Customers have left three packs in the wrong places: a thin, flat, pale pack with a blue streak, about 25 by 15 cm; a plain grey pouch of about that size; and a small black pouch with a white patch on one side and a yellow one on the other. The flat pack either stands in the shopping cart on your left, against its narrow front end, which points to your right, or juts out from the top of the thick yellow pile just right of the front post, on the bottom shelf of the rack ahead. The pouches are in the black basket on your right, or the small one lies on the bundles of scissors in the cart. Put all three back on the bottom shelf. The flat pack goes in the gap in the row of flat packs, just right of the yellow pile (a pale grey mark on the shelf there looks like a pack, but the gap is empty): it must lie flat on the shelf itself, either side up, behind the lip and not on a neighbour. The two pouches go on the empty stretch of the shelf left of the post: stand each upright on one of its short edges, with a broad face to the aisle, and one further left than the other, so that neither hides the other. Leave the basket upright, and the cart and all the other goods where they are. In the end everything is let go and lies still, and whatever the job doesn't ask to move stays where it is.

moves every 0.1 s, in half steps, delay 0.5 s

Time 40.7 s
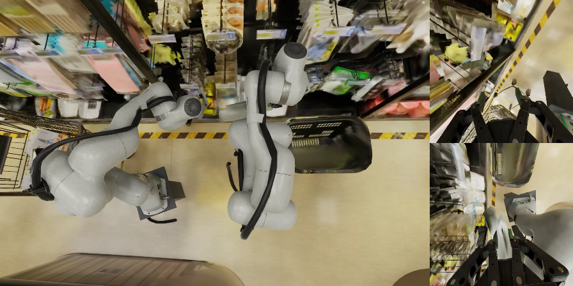C578 R530755346490599493519495402031e515711237 L423784356461586534539549422076e379668256

R463500498 L481458474490504490500
R452498498 L471436470488504486500
R467498496 L481456474491504492500e472516451
R469500498 L482468475490506490500e476516461
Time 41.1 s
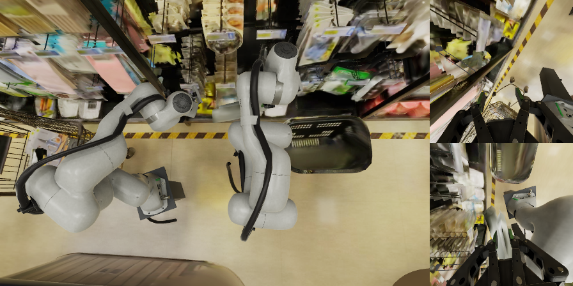C578 R522753345490599492519494402031e515713236 L418771352464588530540544420076e371669245

R462502497 L481462474490506487500
R450502497 L470438465490508482500
R469500498 L481460471491506489500
R462502499 L487470473491508486500
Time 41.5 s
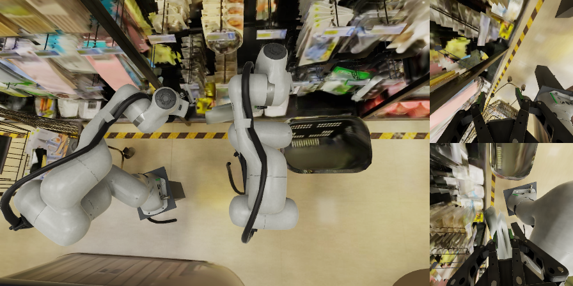C578 R515753344490599492520494402031e516714235 L413761347472592526541536416076e363672235

R448504497500500503490 L484462473490512482500
R452504498e490504499 L480460472491508483500
R453506497e490506499 L482470472491508486500
R443508498 L494480478491510486500
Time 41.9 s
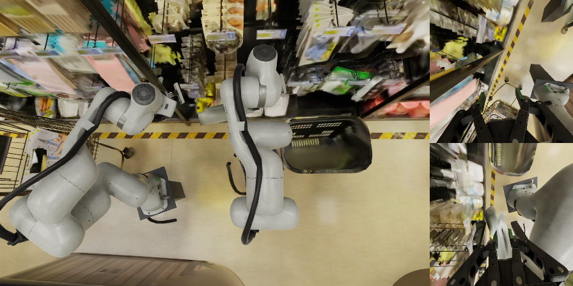C578 R508753343490599492520494402031e517716234 L409753343480596522540528413076e357676228

R426512496503500500490 L487472476491510480500
R426512499 L487472471493512482500
R429514499 L495486473491512483500
R431516500501500501490 L501492479491512483500
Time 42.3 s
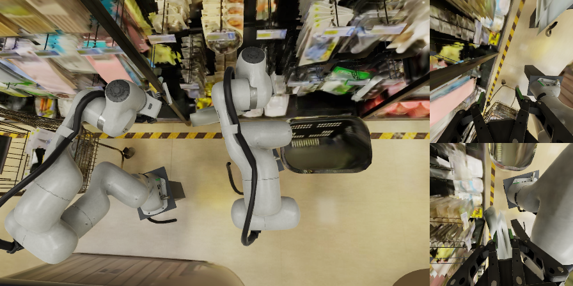C578 R498754342489599492521494402031e517717234 L406745338492598517536518409076e349682222

R431516503 L508498483493512482500
R429516502503500503490 L512506481494510483500
R435516501 L520518488494508489500
R439518503503500500490 L524524495496508490500
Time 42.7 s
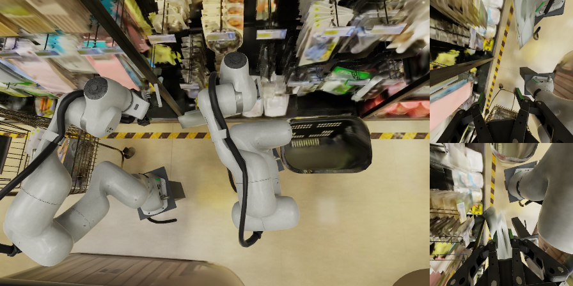C578 R484756340490599493521496402031e518717234 L403740333506599511531509405076e343685219

R445516503 L525526499497504492500
R446514504e476492505 L523526499497502494500
R455512504501500501490e476496502 L521526501
R458510507 L526526502
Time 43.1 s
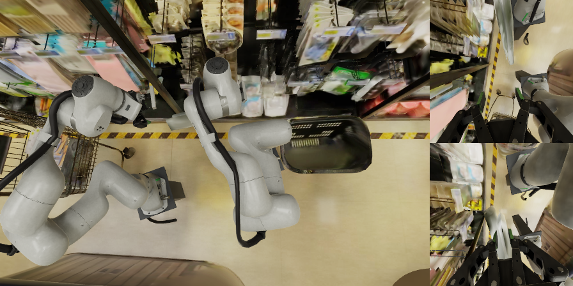C578 R471759340489599494522497402031e518716234 L404740331516598507525502403076e340687219

R463510506 L527530504
R465510505501502501490 L526530502
R469510506 L524530504
R472508503 L523526502
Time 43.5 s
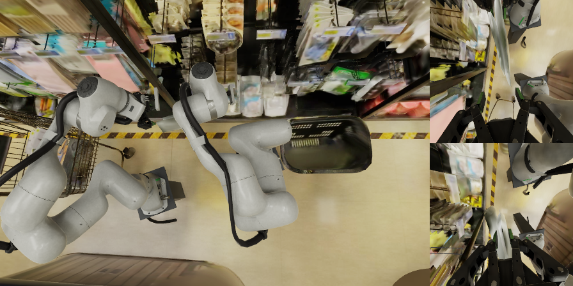C578 R459762339490599496523498403031e516714235 L409745331520598504522500403076e339686221

R482504505 L516516501
R489502506 L513512498
R493504507 L511512500
R492504506 L514516500
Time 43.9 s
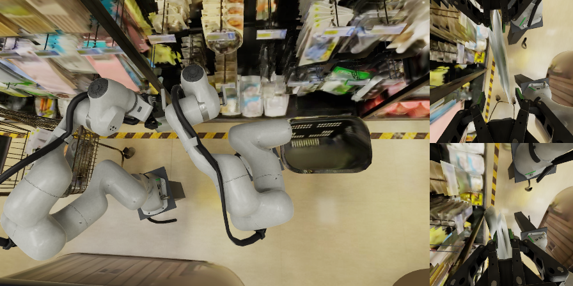C578 R453764339490599497523499403031e514713236 L413751332520598504522500403076e340684224

R493502507 L511510500
R494500506e487506499 L510508498
R496500507e487506499 L510510498
R499500507 L513514498
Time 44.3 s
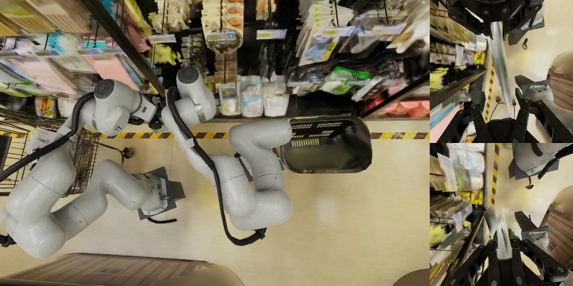C578 R450765339490599497523499403031e513712236 L416754333520598504522500403076e341683226

R500500506 L510510498
L506504497
L503502497
R499500504 L503502497
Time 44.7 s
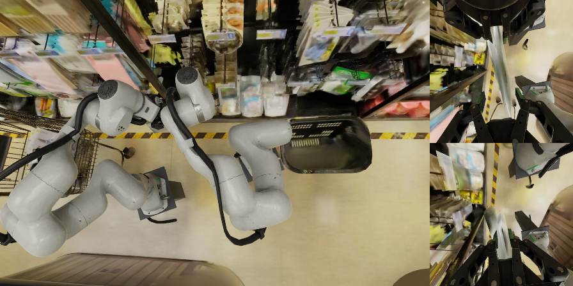C578 R449765339490599497522499403031e512712236 L417756333520598504522500403076e341682227

R499500504 L503502497
R499500504 L503502497
L503502497
hold
